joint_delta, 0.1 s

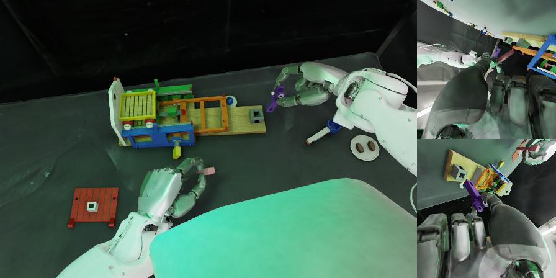R joints 44 -51 44 84 -86 16 -7, 538 -182 148, 7 67 -74, -97 22 10, 25, tips -45 -78 198, -44 -112 198, -25 -78 97, -5 -81 92, 14 -86 82. L joints 29 -45 17 97 -108 -48 -4, 393 30 106, 39 -80 -46, 89 20 41, 3, tips -40 88 190, -41 99 190, -27 76 99, -5 78 94, 13 84 84. Camera 159 60 799, 41 -7 -91, -17 -98 0

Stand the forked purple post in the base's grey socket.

R518514478505449495486483t500500500i500500500m500500500 L500500500500500500500497t500500500i500500500l500500500
